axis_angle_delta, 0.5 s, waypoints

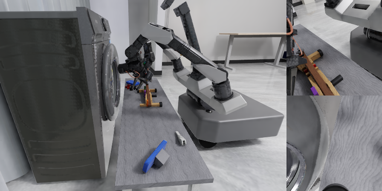R 365 -38 402, 48 47 -75, -76 -22 -62, 33. L 304 78 489, -44 -62 -64, -74 66 -14, 47. Camera 451 1023 770, -12 -92 -37, -99 13 -1

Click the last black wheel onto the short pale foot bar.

right position: -7.1 8.0 8.8; rotation: -0.46 -0.78 0.43 37.7; gripper: 0.0
left position: 0.8 0.6 3.1; rotation: -0.39 0.34 0.86 9.4; gripper: 4.7
